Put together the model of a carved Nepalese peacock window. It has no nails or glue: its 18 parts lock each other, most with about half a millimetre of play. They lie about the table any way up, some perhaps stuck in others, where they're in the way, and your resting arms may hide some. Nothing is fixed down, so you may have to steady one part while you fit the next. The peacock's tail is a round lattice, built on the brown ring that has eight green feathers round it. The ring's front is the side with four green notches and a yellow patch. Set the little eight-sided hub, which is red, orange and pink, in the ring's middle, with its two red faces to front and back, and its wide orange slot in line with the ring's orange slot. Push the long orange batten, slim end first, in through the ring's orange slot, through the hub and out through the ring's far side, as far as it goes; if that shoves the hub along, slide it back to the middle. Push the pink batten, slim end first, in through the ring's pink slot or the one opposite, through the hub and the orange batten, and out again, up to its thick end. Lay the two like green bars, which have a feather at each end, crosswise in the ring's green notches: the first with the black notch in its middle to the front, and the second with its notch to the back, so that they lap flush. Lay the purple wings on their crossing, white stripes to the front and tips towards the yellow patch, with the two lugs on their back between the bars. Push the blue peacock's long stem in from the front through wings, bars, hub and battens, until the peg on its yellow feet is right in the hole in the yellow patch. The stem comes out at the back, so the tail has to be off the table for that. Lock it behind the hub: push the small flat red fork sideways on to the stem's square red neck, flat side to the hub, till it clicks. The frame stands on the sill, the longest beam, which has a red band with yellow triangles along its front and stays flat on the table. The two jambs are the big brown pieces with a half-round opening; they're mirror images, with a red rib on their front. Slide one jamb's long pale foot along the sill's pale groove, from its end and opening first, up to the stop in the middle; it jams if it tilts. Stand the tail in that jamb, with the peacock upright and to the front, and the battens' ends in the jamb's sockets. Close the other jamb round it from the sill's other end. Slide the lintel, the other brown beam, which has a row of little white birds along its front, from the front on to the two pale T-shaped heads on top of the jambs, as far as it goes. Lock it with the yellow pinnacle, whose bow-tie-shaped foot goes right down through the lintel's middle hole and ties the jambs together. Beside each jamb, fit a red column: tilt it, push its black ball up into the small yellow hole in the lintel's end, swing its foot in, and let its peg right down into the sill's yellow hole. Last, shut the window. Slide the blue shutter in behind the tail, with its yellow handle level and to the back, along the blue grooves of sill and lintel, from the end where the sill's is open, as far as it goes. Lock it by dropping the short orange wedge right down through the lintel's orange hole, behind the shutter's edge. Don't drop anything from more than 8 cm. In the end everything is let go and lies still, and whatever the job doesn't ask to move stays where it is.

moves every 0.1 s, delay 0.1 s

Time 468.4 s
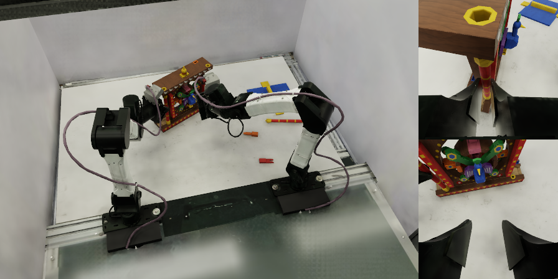C551 R496747486460550577589501546049 L457755496559517579580502440013

hold
hold
hold
L500502500
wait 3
L501502500499500499518
L501502500499500499518
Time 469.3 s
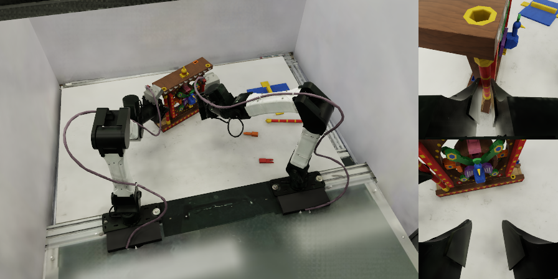C551 R496747486460550577589501546049 L457755496559517579580502440013

L501502500499500499517
L501496500
L501491501
L501491501
